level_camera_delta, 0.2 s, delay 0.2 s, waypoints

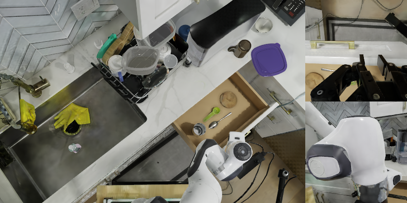R 372 1413 50, 13 99 4, -79 13 -60, 30. Camera 1642, 0 98 21, 100 0 0

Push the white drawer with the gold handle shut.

R490524467503497512499
